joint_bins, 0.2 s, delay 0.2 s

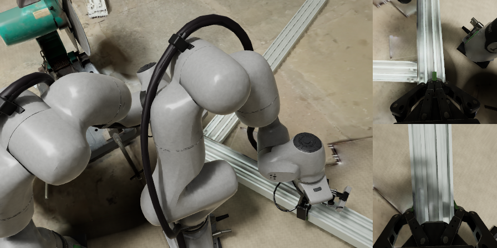R joints 8 22 -87 -165 34 175 28, -69 -619 90, -29 -23 -93, -67 74 3, 89. L joints -67 21 13 -120 -53 130 123, 252 -309 117, -42 -35 -84, -67 74 3, 0. Camera -254 -143 1107, 51 -14 -85, -26 -97 0

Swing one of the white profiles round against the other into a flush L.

71 124 183 129 126 145 132 140 133 135 122 129 125 133 136 0
